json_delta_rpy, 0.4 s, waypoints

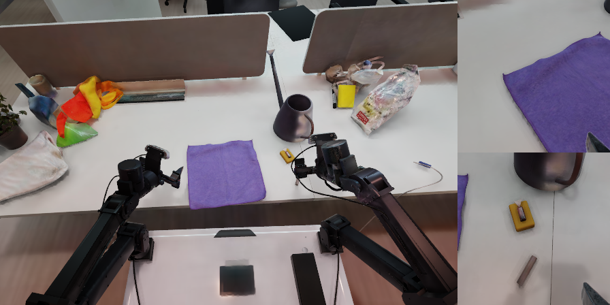R 209 -260 187, 69 6 -72, 9 -100 0, 88. L 248 215 146, 79 -40 -46, -45 -89 -1, 88. Camera -194 7 847, 57 0 -82, -3 -100 -3

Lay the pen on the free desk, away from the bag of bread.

{"done": true}
